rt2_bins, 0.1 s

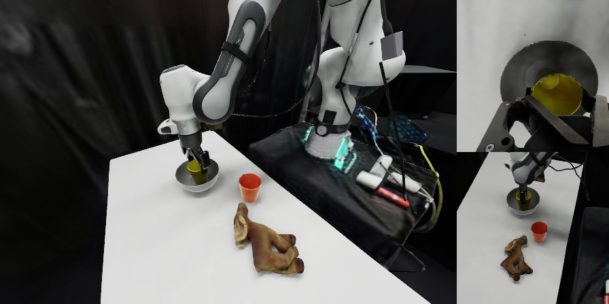R 542 -167 83, -2 1 -100, -26 97 1, 77. Camera 658 283 456, -41 -72 -57, -85 52 -5

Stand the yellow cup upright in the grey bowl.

0 128 128 128 128 128 128 147
